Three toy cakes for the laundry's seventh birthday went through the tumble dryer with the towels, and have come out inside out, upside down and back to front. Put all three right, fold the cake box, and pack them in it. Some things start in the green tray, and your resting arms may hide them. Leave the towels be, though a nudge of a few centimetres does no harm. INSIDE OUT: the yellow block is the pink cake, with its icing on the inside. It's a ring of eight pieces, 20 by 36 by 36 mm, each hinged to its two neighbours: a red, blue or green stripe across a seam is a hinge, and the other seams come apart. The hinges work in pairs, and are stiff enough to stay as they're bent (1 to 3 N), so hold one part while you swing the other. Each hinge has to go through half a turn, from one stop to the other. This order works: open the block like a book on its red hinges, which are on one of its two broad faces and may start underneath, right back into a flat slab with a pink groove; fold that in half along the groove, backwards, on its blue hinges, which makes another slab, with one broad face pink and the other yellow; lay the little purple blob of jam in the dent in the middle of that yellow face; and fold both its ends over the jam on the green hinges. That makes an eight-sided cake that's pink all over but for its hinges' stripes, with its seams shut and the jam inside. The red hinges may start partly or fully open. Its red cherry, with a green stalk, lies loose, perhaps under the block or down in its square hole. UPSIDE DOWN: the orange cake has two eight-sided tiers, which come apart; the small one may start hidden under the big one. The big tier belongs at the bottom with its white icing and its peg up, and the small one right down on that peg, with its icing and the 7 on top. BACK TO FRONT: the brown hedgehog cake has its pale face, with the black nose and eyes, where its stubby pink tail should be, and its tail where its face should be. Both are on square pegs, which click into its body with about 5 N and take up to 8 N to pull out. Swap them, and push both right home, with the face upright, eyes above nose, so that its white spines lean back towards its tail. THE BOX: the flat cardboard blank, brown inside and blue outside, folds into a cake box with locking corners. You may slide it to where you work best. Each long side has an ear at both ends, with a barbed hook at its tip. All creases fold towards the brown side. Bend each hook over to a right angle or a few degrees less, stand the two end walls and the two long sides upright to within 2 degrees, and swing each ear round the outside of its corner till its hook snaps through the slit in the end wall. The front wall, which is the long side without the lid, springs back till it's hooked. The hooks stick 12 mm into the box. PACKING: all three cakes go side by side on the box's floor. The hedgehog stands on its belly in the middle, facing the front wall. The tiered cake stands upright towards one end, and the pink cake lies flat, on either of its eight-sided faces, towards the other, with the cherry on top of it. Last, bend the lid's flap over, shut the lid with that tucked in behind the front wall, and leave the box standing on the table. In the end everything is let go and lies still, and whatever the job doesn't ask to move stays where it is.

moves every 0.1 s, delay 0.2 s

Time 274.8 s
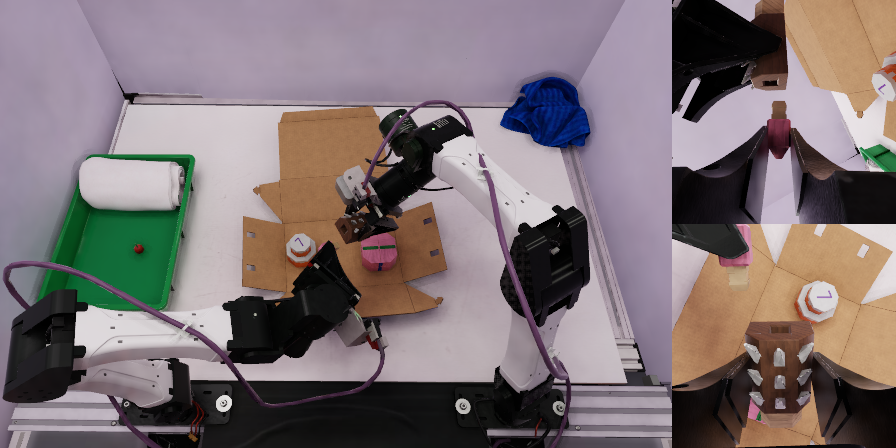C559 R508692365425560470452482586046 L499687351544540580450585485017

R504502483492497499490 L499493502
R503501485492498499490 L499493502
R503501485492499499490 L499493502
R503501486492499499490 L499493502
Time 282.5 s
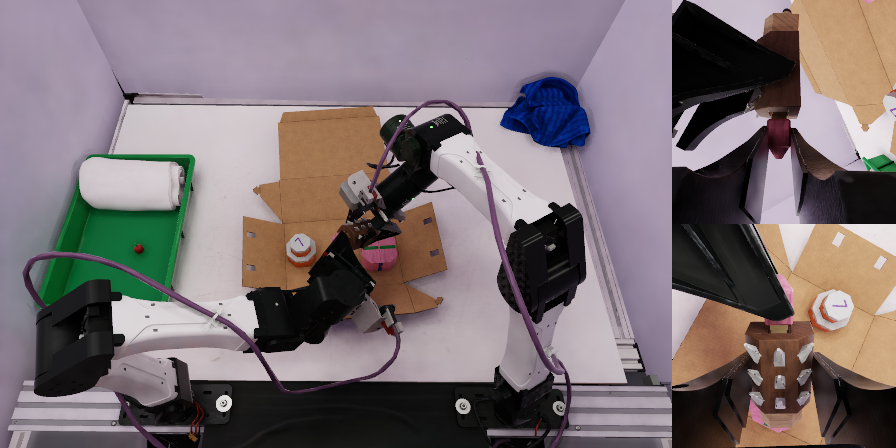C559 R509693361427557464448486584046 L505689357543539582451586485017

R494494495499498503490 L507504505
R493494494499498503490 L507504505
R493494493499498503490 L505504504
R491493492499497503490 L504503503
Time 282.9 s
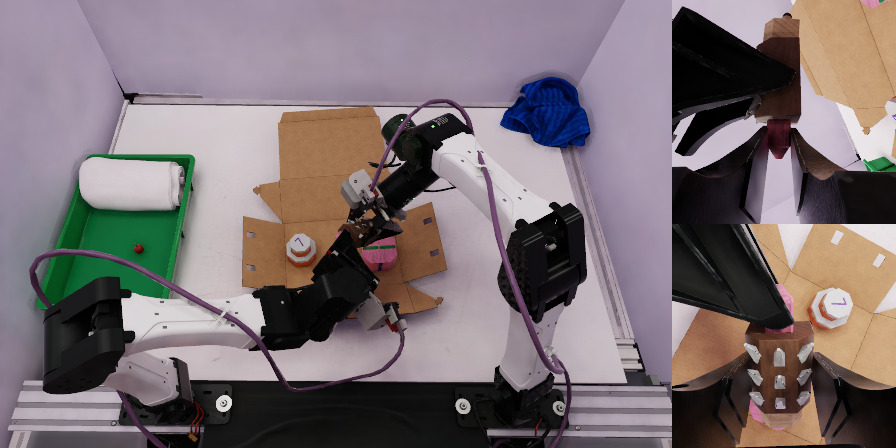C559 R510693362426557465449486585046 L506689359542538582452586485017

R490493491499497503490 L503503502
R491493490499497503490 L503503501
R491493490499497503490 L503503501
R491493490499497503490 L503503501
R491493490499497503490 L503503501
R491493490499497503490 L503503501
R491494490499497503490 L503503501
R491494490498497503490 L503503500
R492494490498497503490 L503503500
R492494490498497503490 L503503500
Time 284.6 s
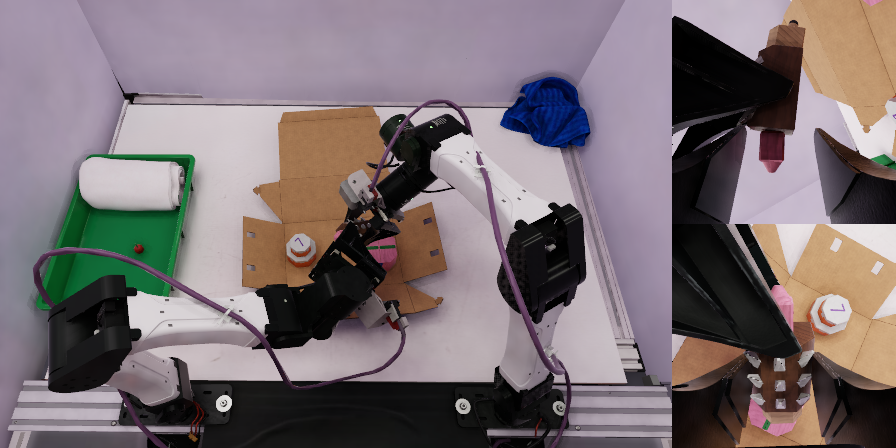C559 R508692360426555463447486584046 L506690359541539583450585484057

R507503513496516496490 L454485472
R511507520496520493490 L447493475499498504500
R510508523497520493490 L441505483498495505500
R508507525498519494490 L438514489498494506500
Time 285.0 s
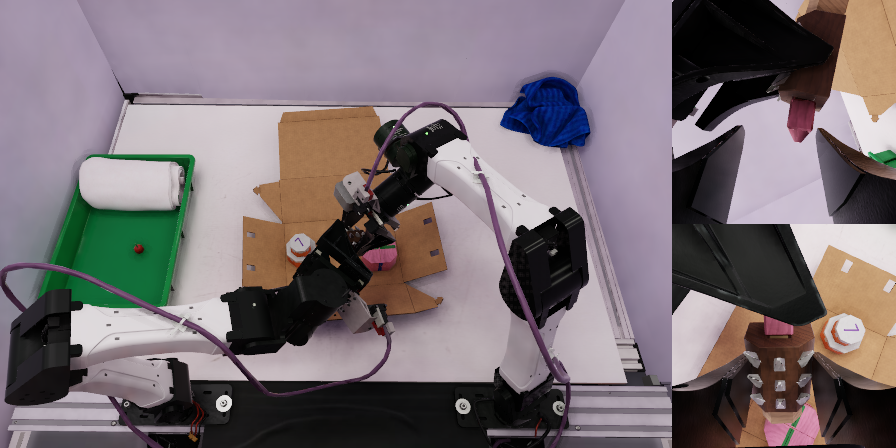C559 R505690355424551460450493586046 L499679353546535581456589487059

R508507526500518494490 L442519493497493506500
R509507527500519494490 L448523494493488503500
R509507527499520493490 L452525496490482499500
R510507528499522493490 L459528496487478496500
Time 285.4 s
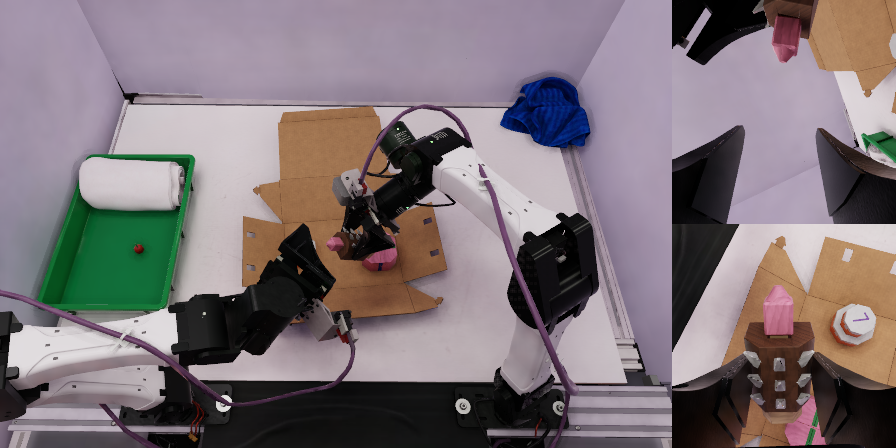C559 R505691354421550464461503592046 L485677350545535582457589486059

R510508530499523492490 L462527496486475494500
R510510532500524491490 L466521497486473491500
R510510534501525490490 L469516497487472489500
R509512536503526489490 L469514497487471488500
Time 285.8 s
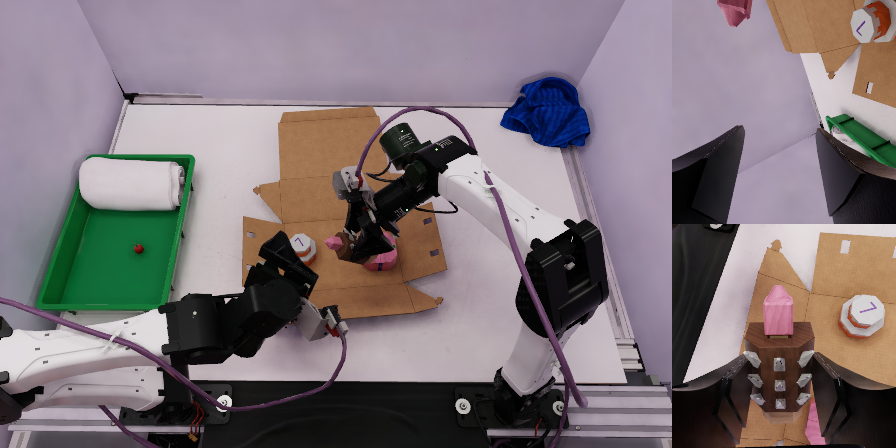C559 R505691354418549470473513595046 L477683349535544583464588468059

R508513538505527489490 L469515496487471489500
R506513539506528489490 L470515495488471489500
R504513539507527489490 L470515494488472490500
R503512540507528489490 L471515493488472490500
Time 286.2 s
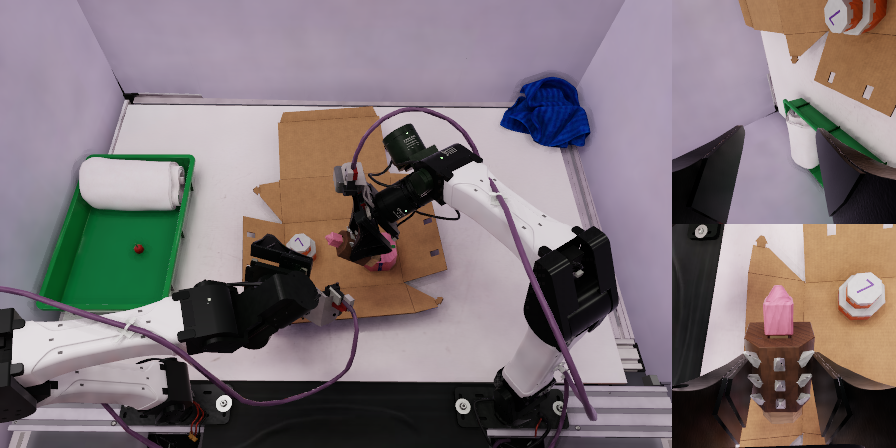C559 R506693356418553479489522597046 L473687349521553582485585449059

R504511542507528489490 L472515492487473490500
R505510543508529489490 L474515491486473489500
R506509543508529489490 L475516490486474489500
R506509542508529489490 L476516489486475490500
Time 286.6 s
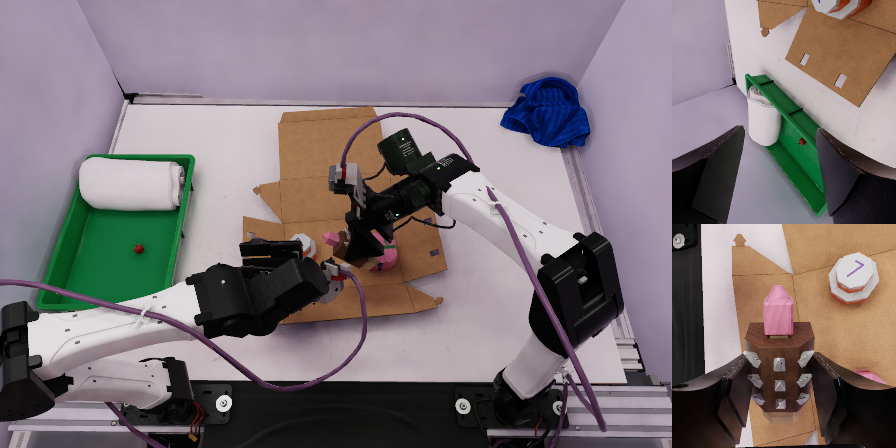C559 R505695357420559490507526596046 L468690349507561579508578438059

R506508543508529490490 L476516488486475490500
R506507543509530490490 L477515488485476490500
R506507544509530490490 L477514488485475490500
R506507544509530490490 L478514487485476490500
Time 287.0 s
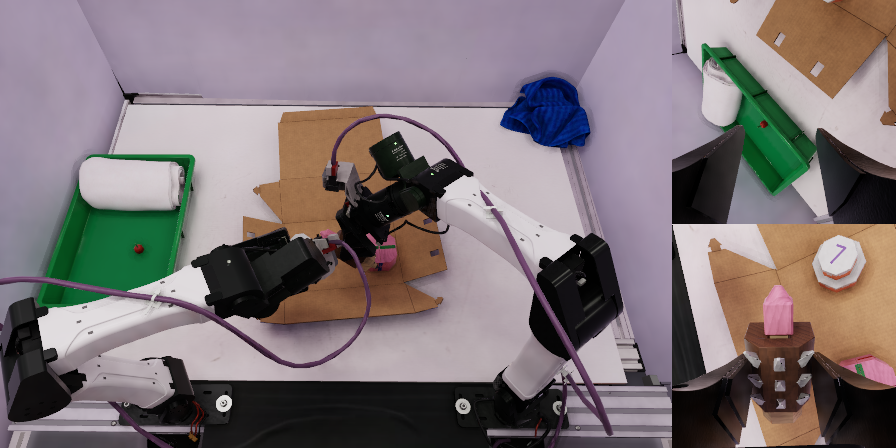C559 R504698359425566500524527593046 L464694349498571571533567434059

R507506544509530491490 L480515486485476491500
R507506546509531491490 L480515485484477491500
R506506547510531491490 L481514485484476491500
R505506548510531491490 L481513484484476490500
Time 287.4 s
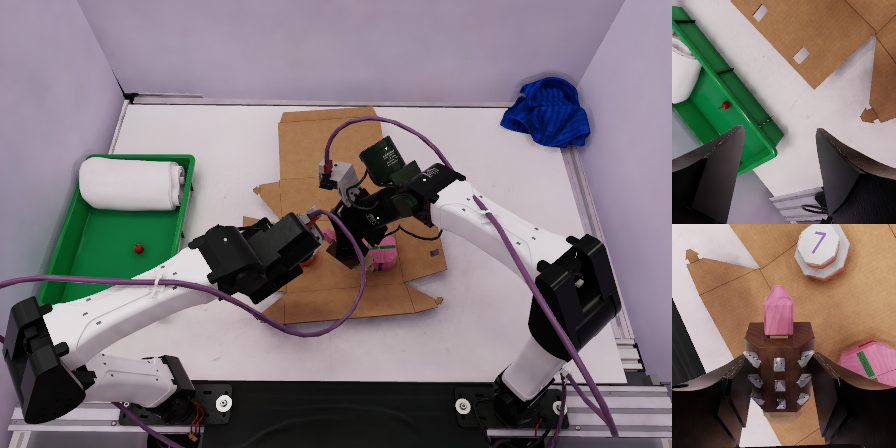C559 R503700360432573510541527587046 L461697349492580559556553436059

R504506549510531491490 L482513484484477490500
R503505550510531491490 L483513483484477490500
R503503551510531491490 L484513483484477490500
R504502550510531491490 L485513482484477490500
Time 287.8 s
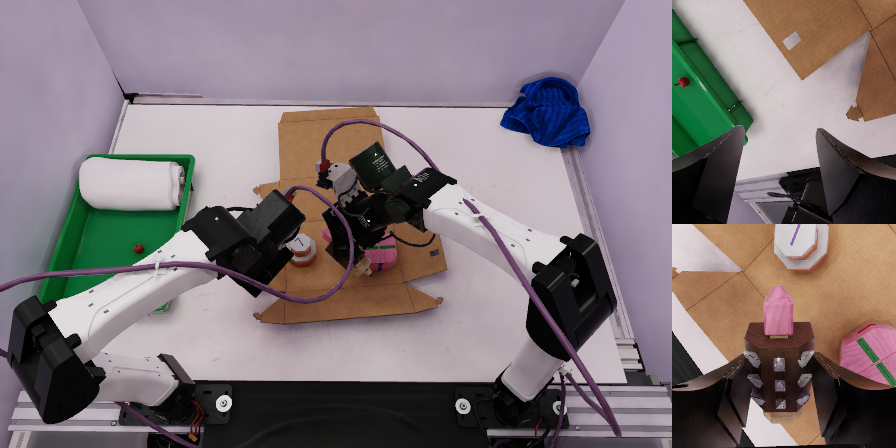C559 R503703361442579520560525576046 L456701348491589545577535447059

R506502548509531491490 L485512482483478490500
R508504547509531490490 L486512481483478490500
R509504546508530490490 L486512481482478490500
R509504545509530489490 L488511481482478489500
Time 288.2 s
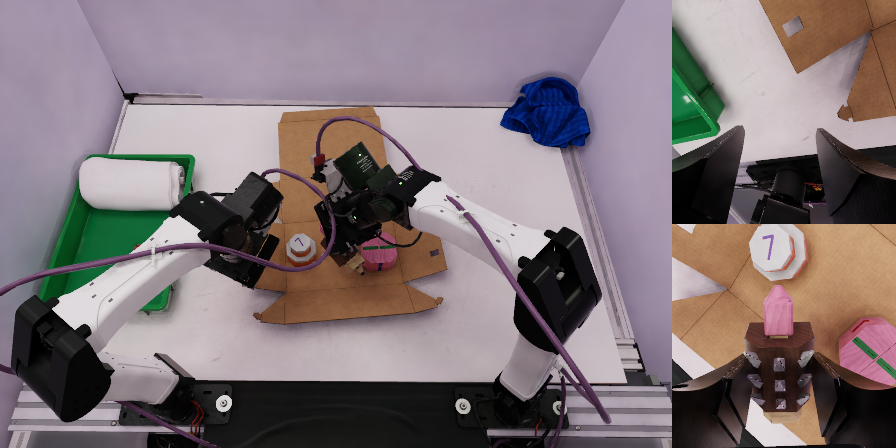C559 R501704364450582527572522566046 L453704348493594533589521460059

R509504544509530489490 L488511480482478489500
R510505543509530489490 L489511479482478489500
R511506543509530489490 L490511478482479489500
R512507544509530489490 L491513477481479489500
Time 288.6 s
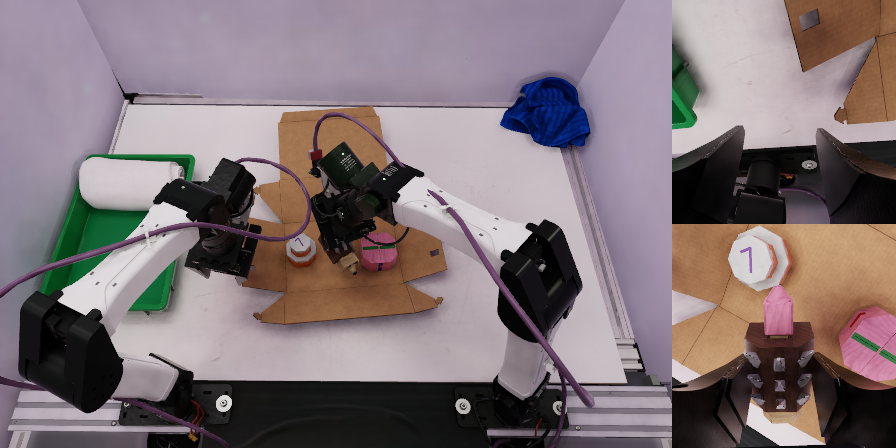C559 R500706367461587531583518552046 L449707348499598520598505480059

R512507544509530488490 L491514475480479488500
R512509543510530488490 L495512474482485492500
R512511541510530488490 L498509473485491495500
R514514539510525489490 L502507472487497498500
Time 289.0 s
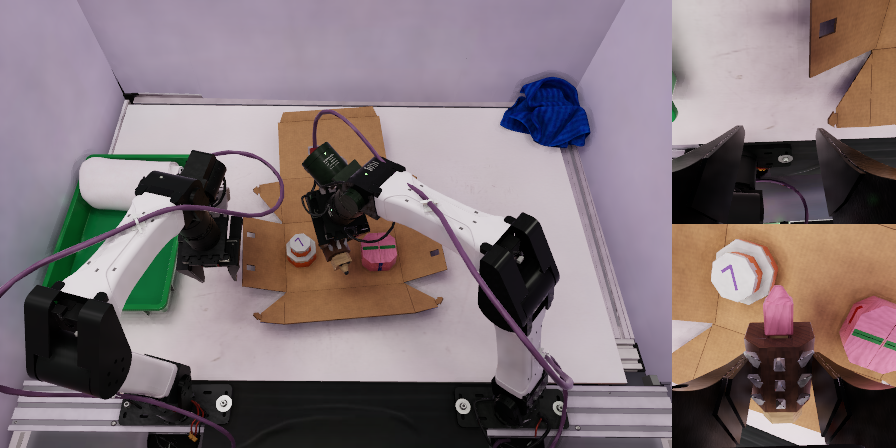C559 R498709370475591534593512534046 L445709350509599511599491504059

R516514537511520491490 L501506473489498500500
R516513537512516493490 L500506473489499501500
R515510537513514494490 L499506473489499501500
R515512537513513493490 L499506473489499501500
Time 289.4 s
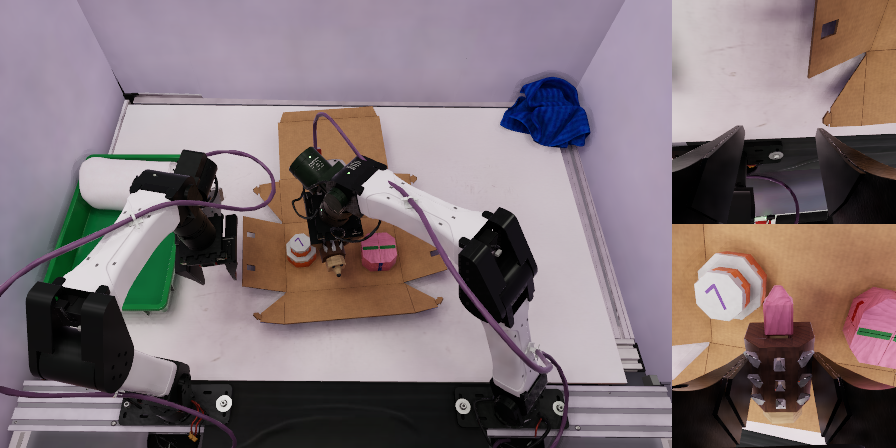C559 R498713370484593534597508523046 L446710349511599509599488506059

R515515536513512493490 L499506473489499501500
R515517536513511493490 L498506473490499502500
R514517536513511493490 L498506474490499502500
R513513537513510494490 L498506474490499502500
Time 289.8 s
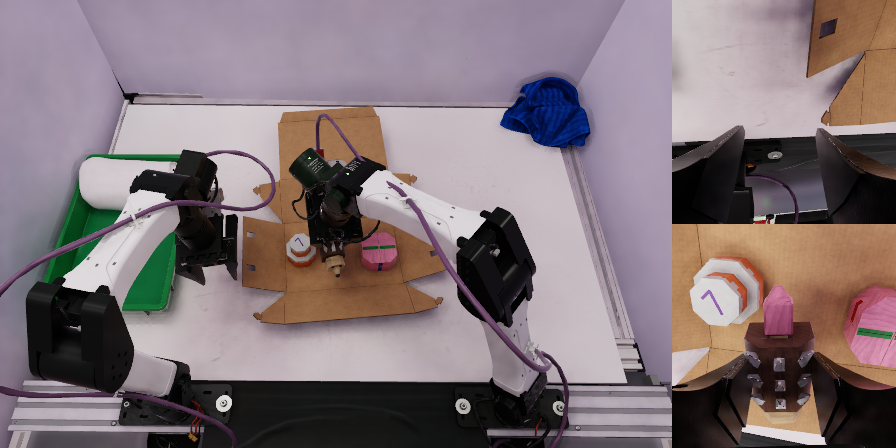C559 R498714371486593534598508520046 L446710349512599509599487506059

R512509537514510494490 L498506474490499502500
R513507536514509494490 L498506474490499502500
R513506536514509494490 L498506474490499502500
R513507536514509494490 L498505477491499502500
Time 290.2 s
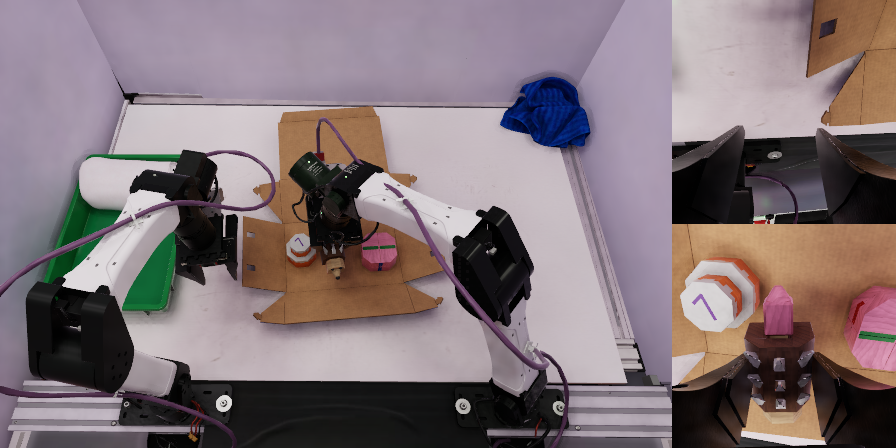C559 R498716371487593534598507518046 L446710349512599508599488507059

R513506536514509494490 L498502483494500501500
R513507535513509494490 L499499490497500501500
R514507535513509494490 L500499495
R514507535513509494490 L500498496
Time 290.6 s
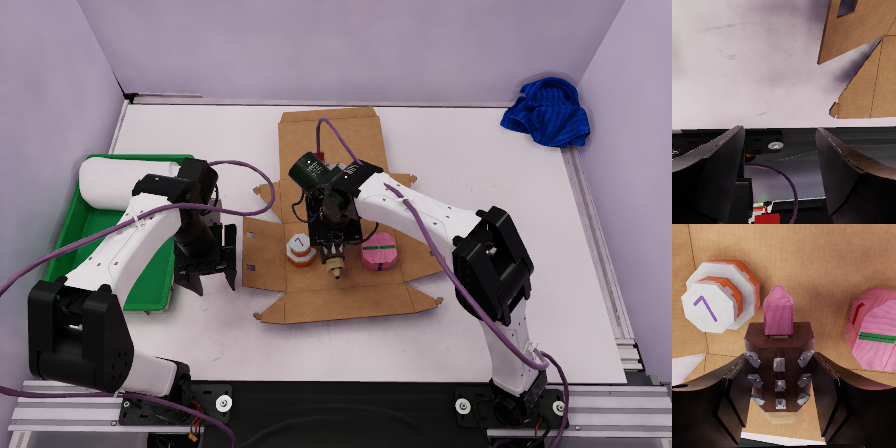C559 R498716371487593534598507518046 L446711344510599502599489509059

R514507535513509494490 L500498497
R514507535513509494490 L500498497
R514507535513509494490 L500498497
R513506533513508494490 L500498497
R513503528511507494490 L500498497
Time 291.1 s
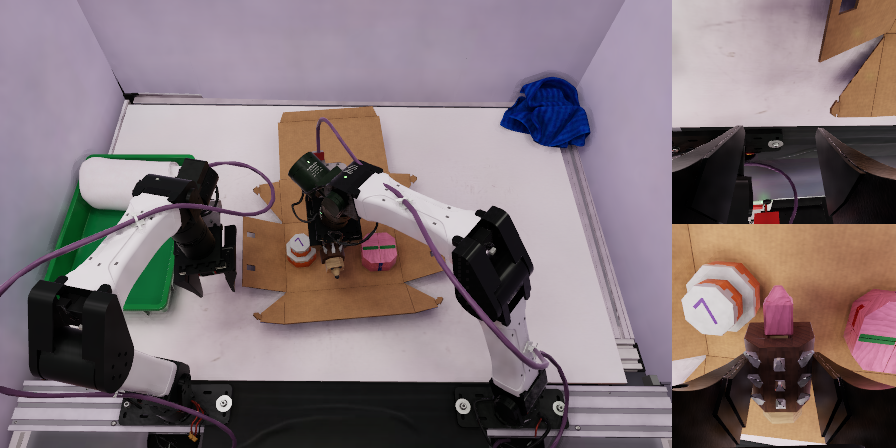C559 R498717372487593535598507518046 L446711344510599501599490509059

R512499523510506495490 L500498497
R511496519509505496490 L500499498
R510495517508504496490 L499499498
R510496516508504496490
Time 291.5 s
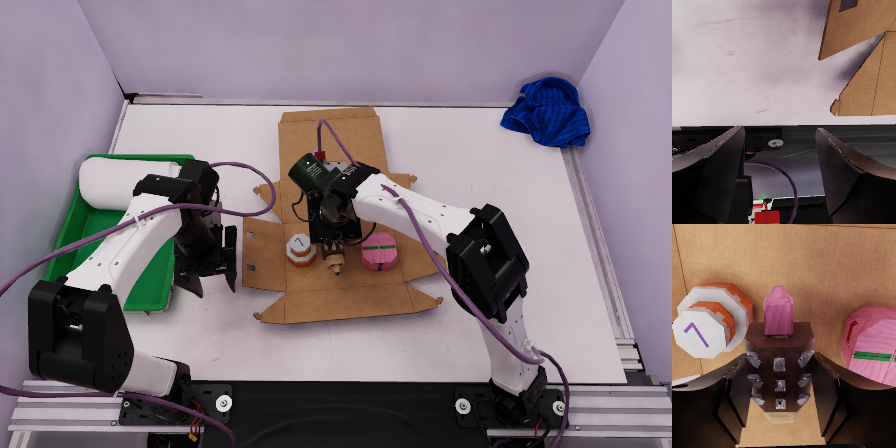C559 R499719375490591539599505515046 L446711343510599500599490509059

R511495516507504496490
R511495516507504496490
R511495515507504496490
R511495515507504496490
R511495515507504496490
